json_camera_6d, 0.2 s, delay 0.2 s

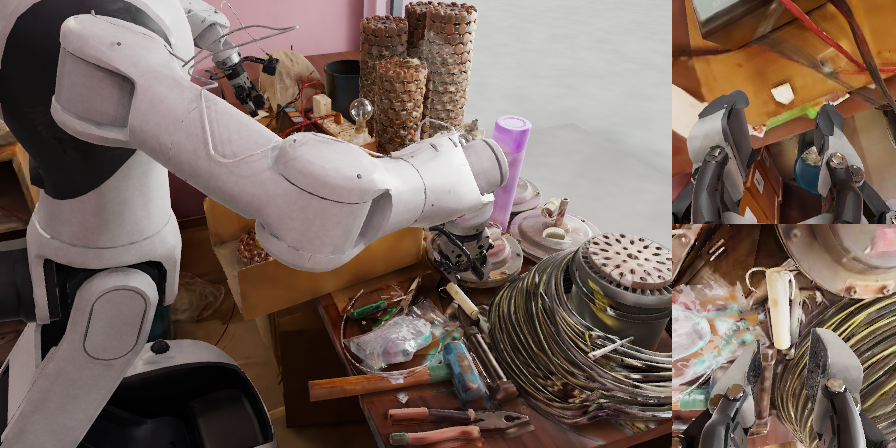R 219 87 970, 15 64 75, 92 -37 14, 33. L -235 -335 1650, 42 76 50, -4 56 -83, 45. Camera 720, -1 -82 -57
{"right": {"position": [0.219, 0.087, 0.970], "rotation": [-0.369, -0.671, 0.643, 0.917, -0.374, 0.136], "gripper": 0.033}, "left": {"position": [-0.235, -0.335, 1.650], "rotation": [0.906, -0.328, -0.266, -0.040, 0.561, -0.827], "gripper": 0.045}}

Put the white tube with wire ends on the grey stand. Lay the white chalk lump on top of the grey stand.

{"right": {"position": [0.224, 0.096, 0.970], "rotation": [-0.369, -0.670, 0.645, 0.918, -0.371, 0.140], "gripper": 0.032}, "left": {"position": [-0.235, -0.335, 1.650], "rotation": [0.907, -0.328, -0.266, -0.039, 0.561, -0.827], "gripper": 0.044}}
